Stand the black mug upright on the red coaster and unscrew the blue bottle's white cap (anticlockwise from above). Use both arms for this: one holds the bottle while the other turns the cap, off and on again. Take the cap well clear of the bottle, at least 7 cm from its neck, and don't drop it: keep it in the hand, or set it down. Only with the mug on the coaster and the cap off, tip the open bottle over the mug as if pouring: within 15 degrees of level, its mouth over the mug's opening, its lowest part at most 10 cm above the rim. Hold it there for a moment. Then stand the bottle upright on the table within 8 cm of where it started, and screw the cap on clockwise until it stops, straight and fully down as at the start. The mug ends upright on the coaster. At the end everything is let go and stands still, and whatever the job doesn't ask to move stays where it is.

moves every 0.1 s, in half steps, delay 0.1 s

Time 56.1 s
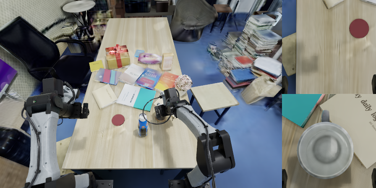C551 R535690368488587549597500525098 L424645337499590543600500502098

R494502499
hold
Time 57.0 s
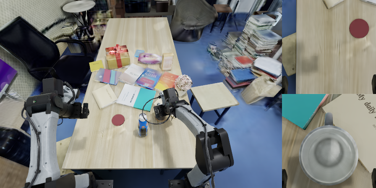C551 R534692370486586549597500526098 L424645337499590543600500502098

R493566525
R496564520
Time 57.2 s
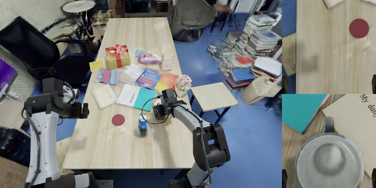C551 R533696373486586549596500526098 L424645337499590543600500502098

R496542514
R499528508
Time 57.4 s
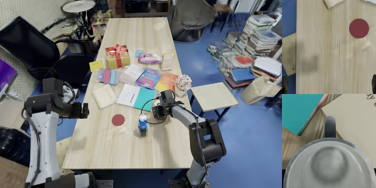C551 R532702375486586549596500526098 L424645337499590543600500502098

R500514502
R500508500
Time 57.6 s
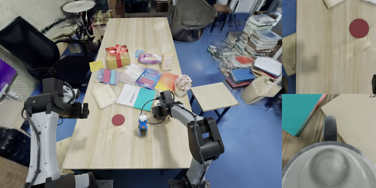C551 R532703376487587548596500526098 L424645337499590543600500502098

R502504498
R502504498
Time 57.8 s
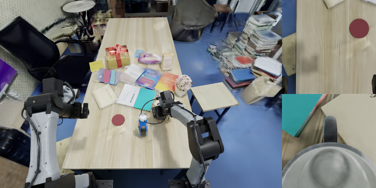C551 R532704376487587548596500527098 L424645337499590543600500502098

R502504498
R502504498
R502504498
R502504498
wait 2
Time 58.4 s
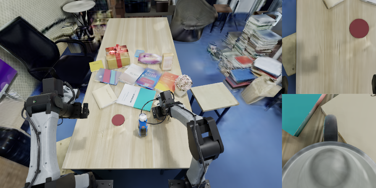C551 R532704376487587548596500527098 L424645337499590543600500502098

hold
hold
R502500500500500498460
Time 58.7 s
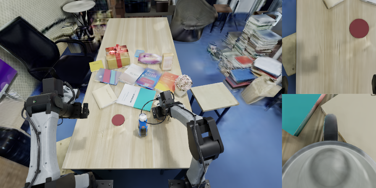C551 R532704376487587548596500527098 L424645337499590543600500502098

R502500500500500498460
R500500500500500500460
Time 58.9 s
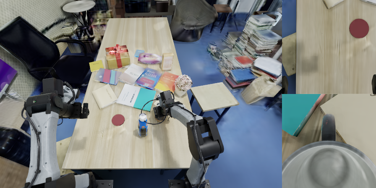C551 R532704376487587548596500526078 L424645337499590543600500502098

R500500500500500500460
R495470507506500501460
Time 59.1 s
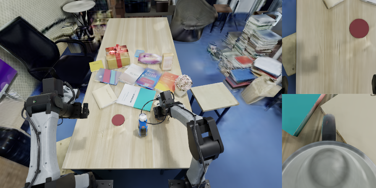C551 R532704376487587548596500526078 L424645337499590543600500502098

R490440515512498503490
R460410529514494504490
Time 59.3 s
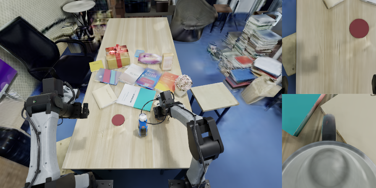C551 R532704376487587548596500526078 L424645337499590543600500502098

R432380544517492506490
R385380562523484507490
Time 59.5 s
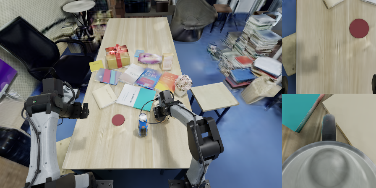C551 R530702375487588545596500528078 L424645337499590543600500502098

R358398569523480509490
R347432547515478506490
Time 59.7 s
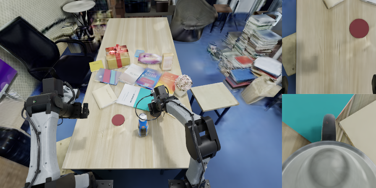C551 R520695379482586548594500534078 L424645337499590543600500502098

R347450531511478505490
R346448519511480505490
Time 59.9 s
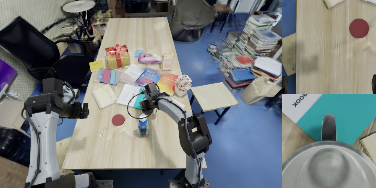C551 R510694381479586547591500540078 L424645337499590543600500502098

R345436515515480508490
R344432503515480510490
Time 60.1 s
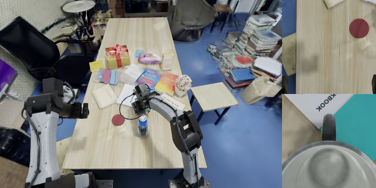C551 R494695381475587543587500549078 L424645337499590543600500502098

R346432491515480510490
R352440476513478510490
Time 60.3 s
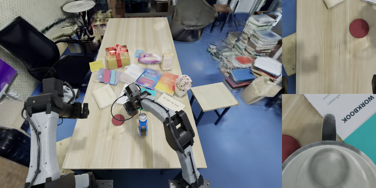C551 R481694379472587541583500556078 L424645337499590543600500502098

R353444466513474510490
R385472472513476510490
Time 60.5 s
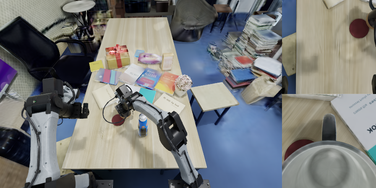C551 R468694375468587539578500563078 L424645337499590543600500502098

R414498481513476510490
R452506498511486509490
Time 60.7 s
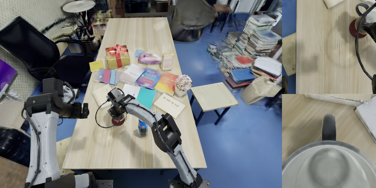C551 R458696371465586537573500569078 L424645337499590543600500502098

R483510508507492507490
R497502510503498504490
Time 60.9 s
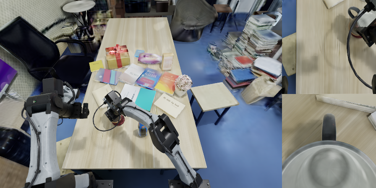C551 R455698370462585537570500571078 L424645337499590543600500502098

R499488512505498505490
R503484510504500502490
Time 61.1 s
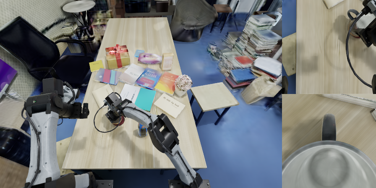C551 R455702369463585536570500572078 L424645337499590543600500502098

R507486509502500500490
R511494505498502500490
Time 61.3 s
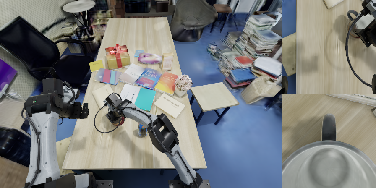C551 R455703369463586536569500572078 L424645337499590543600500502098

R516500504496502498490
R515498506
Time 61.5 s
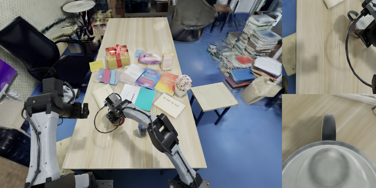C551 R455703369463586536569500572078 L424645337499590543600500502098

R513498506
R513498506
R513498506
R513498506
R513498506
R511498505
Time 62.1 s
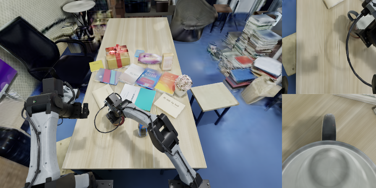C551 R455703369463586535569500572078 L424645337499590543600500502098

R509496505
R509496505
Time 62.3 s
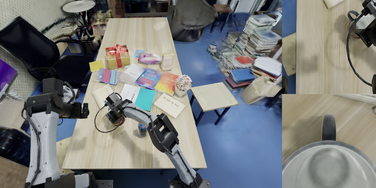C551 R456703369463586535569501572078 L424645337499590543600500502098

R507496505
R507496505
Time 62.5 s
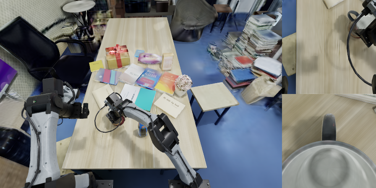C551 R456703369462586534569501573078 L424645337499590543600500502098

R505496507
R505496507
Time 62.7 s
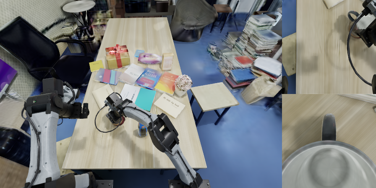C551 R456703369463586534569501573078 L424645337499590543600500502098

R503496506
R503496506
